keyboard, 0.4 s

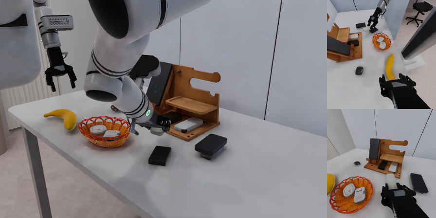R -17 299 654, 23 63 74, 95 0 -30, 38. L -347 253 892, 26 91 -33, -79 0 -61, 61. Camera 371, 0 35 94, 100 0 0

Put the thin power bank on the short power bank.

R> d1 f10 s40 q5 j1 x10
